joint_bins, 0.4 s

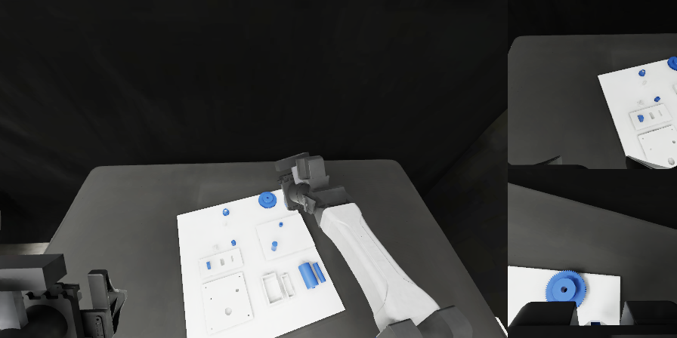R joints 9 144 131 -34 -7 -7, 610 -139 56, 65 23 -73, 33 -94 0, 9. L joints -1 72 72 -40 0 1, 341 243 228, 76 -2 -65, -3 -100 0, 74. Camera 269 -7 642, 63 -4 -77, -6 -100 1

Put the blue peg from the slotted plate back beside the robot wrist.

128 128 127 128 128 128 0 128 128 128 128 128 128 254
